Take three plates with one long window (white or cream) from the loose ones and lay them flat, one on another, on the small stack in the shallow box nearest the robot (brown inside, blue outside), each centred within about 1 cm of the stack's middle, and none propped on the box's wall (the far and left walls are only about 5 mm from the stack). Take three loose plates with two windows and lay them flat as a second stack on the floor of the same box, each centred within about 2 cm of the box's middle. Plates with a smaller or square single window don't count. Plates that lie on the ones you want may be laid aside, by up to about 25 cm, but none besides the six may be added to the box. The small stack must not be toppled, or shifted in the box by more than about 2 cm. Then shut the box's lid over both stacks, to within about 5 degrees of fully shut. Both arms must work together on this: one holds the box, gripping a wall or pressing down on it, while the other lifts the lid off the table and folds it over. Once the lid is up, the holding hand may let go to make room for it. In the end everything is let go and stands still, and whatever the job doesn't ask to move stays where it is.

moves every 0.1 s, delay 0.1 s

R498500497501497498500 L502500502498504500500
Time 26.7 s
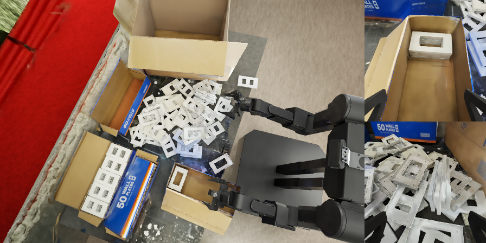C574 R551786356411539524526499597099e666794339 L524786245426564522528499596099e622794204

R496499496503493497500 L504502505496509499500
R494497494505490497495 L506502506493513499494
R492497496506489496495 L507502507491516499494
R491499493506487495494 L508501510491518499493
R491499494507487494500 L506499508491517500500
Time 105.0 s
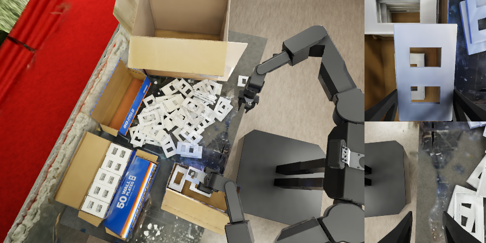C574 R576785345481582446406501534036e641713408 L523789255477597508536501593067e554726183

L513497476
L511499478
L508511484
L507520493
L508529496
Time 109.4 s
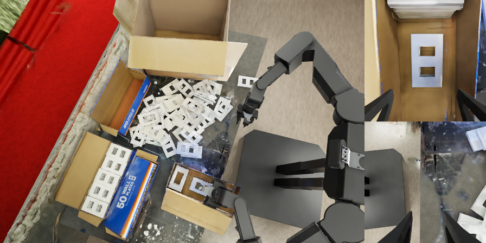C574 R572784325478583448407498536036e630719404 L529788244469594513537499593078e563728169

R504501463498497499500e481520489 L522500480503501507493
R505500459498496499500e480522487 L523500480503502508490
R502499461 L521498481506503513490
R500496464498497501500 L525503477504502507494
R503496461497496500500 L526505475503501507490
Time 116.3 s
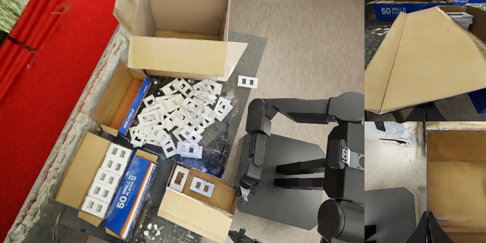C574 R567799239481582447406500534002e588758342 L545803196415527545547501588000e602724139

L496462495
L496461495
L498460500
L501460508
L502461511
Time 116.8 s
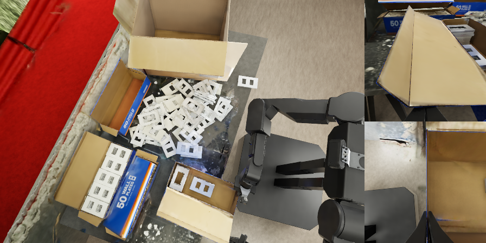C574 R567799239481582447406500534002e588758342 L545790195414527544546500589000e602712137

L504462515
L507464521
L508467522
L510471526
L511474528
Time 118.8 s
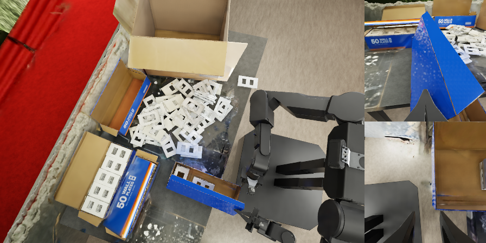C574 R575789250483583446406502533029e592756355 L556774225413525544546503589000e602730140

R509486533e516496532 L510509518502501498500
R509489534e519497532 L509512517
R511489531 L509515516
R512494528 L508518514
R509495526 L507521511
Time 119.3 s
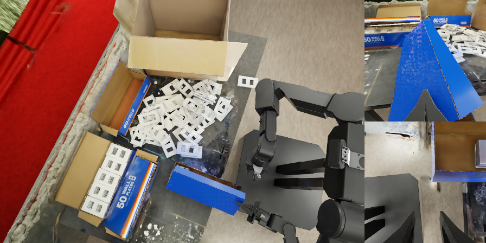C574 R581785266482583447406501534029e599754368 L560779234414524545547500588000e602741145

R508495521 L505520508
R507497520 L505520507e508519507
R504497515 L504518505e509515505
R502497510 L504518501
R501497507 L503515500
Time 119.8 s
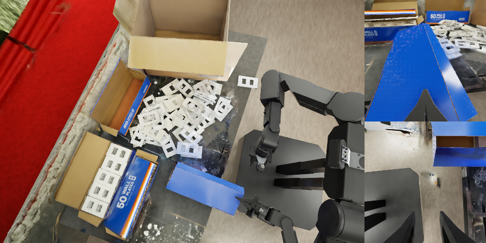C574 R585785274482583447406501534029e605752377 L560786238414524545547500588000e603749148

R500498507 L503512499
R499498505 L504509499
R498498503 L504510499
R498498502 L504511499
R498498502 L504513499
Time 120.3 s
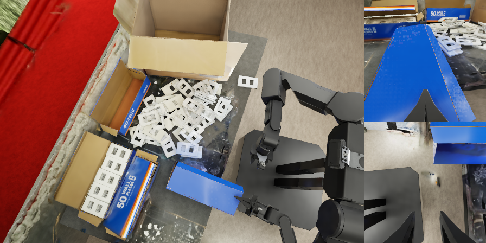C574 R586784276482583447406501533029e607751378 L560789238414524545547501588000e604752149

R497498502 L504511498
R498499501 L504508498
R498499501 L504506498
L504505498
L504505498
L504505498
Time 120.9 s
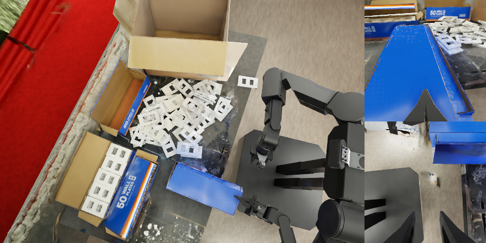C574 R585784276482583447406501534029e607751379 L560791238414524545547501588000e604753150

L503504498
L503504498
L503504498
L502503499
L502503499
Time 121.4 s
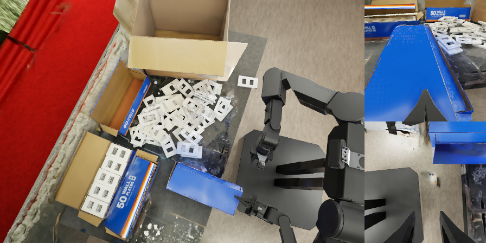C574 R585784276482582447406501534029e607751379 L561791238414523545547500589000e605752149

L502503499
L503494498
L505485498
L512473494501501500514
L517463489502502501512
L517464486501501502518
L515468490501502502509
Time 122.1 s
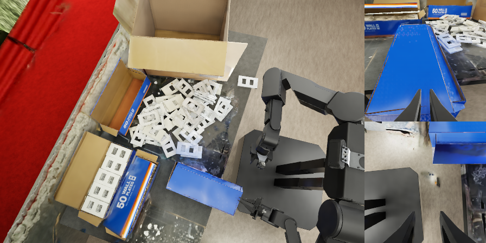C574 R585784276482582447406501534029e607751379 L565785234414527543545500589012e606749147

L510480497501502501506
L503486499e503493495
L500490501
L498490500
L496489501502500503500
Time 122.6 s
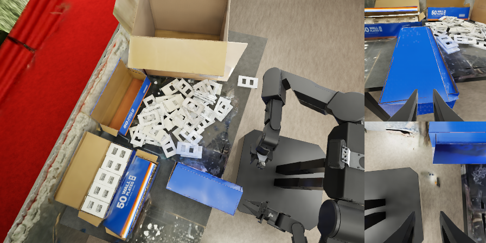C574 R585784276482582447406501534029e607751379 L569782232415528544546500589019e608745144

L496489502502500503500
L497491501
L498494501
L498496500
L498497500
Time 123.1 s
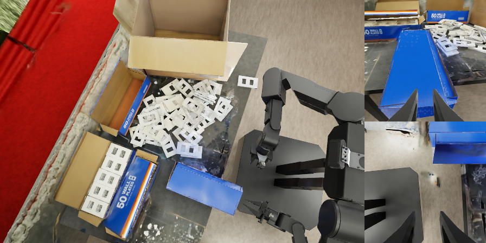C574 R585784276482582447406501534029e607751379 L569780233414526544546499589019e608744144

L499498500
L499498499
hold
hold
hold
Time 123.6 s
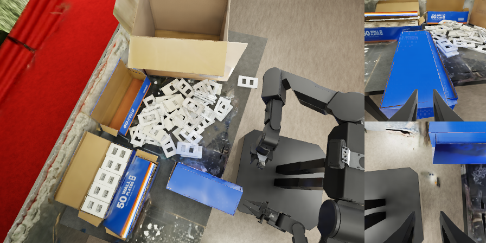C574 R585784276482582447406501534029e607751379 L569779232414526545546500589019e608744144

hold
hold
hold
hold
hold
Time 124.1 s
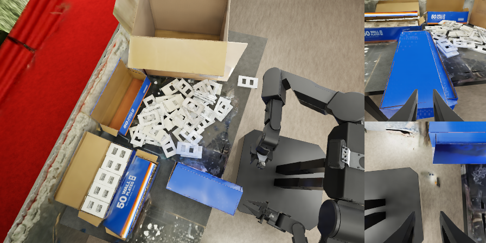C574 R585784276482582447406501534029e607751379 L569779232414526545546500589019e608744144

hold
hold
hold
hold
hold
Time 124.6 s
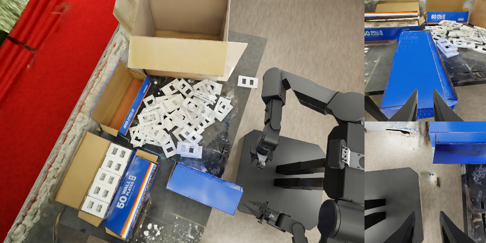C574 R585784276482582447406501534029e607751379 L569779232414526545546500589019e608744144

hold
hold
hold
hold
hold
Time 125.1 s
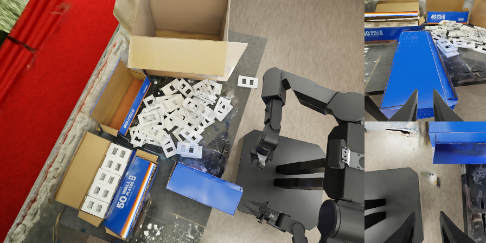C574 R585784276482582447406501534029e607751379 L569779232414526545546500589019e608744144

done
